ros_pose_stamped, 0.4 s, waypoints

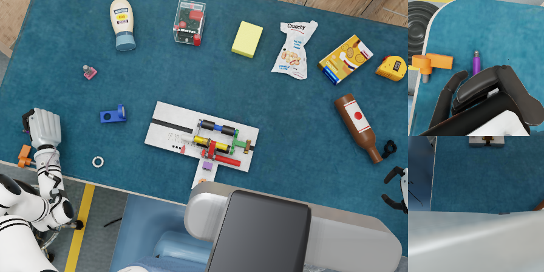R 335 -420 191, 4 57 -82, 100 -6 1, 25, tips -31 81 134, -35 121 133, -30 80 72, -46 83 67, -64 89 60. L 322 535 29, -5 50 -86, 99 11 0, 26, tips 34 80 133, 39 122 132, 32 81 71, 49 85 65, 65 90 57. Camera 194 1 1125, 19 4 -98, 20 -98 0
right_pose: {position: {x: 0.3354, y: -0.4205, z: 0.1913}, orientation: {x: -0.694, y: -0.654, z: -0.223, w: 0.204}}
right_gripper: {position: 0.0251}
right_thumb: {thumb_x: -0.0306, thumb_y: 0.0815, thumb_z: 0.1340}
right_index: {index_x: -0.0350, index_y: 0.1209, index_z: 0.1334}
right_middle: {middle_x: -0.0295, middle_y: 0.0800, middle_z: 0.0722}
right_ring: {ring_x: -0.0464, ring_y: 0.0834, ring_z: 0.0665}
right_little: {little_x: -0.0637, little_y: 0.0889, little_z: 0.0600}
left_pose: {position: {x: 0.3217, y: 0.5352, z: 0.0293}, orientation: {x: -0.642, y: -0.720, z: -0.176, w: 0.194}}
left_gripper: {position: 0.0260}
left_thumb: {thumb_x: 0.0339, thumb_y: 0.0798, thumb_z: 0.1335}
left_index: {index_x: 0.0389, index_y: 0.1217, index_z: 0.1321}
left_middle: {middle_x: 0.0320, middle_y: 0.0805, middle_z: 0.0713}
left_ring: {ring_x: 0.0492, ring_y: 0.0854, ring_z: 0.0653}
left_little: {little_x: 0.0654, little_y: 0.0900, little_z: 0.0573}

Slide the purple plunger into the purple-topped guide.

right_gripper: {position: 0.0303}
right_thumb: {thumb_x: -0.0305, thumb_y: 0.0816, thumb_z: 0.1340}
right_index: {index_x: -0.0350, index_y: 0.1208, index_z: 0.1333}
left_pose: {position: {x: 0.3200, y: 0.5339, z: 0.0061}, orientation: {x: -0.644, y: -0.719, z: -0.174, w: 0.193}}
left_gripper: {position: 0.0321}
left_thumb: {thumb_x: 0.0338, thumb_y: 0.0805, thumb_z: 0.1332}
left_index: {index_x: 0.0388, index_y: 0.1210, index_z: 0.1318}
left_ring: {ring_x: 0.0491, ring_y: 0.0854, ring_z: 0.0652}
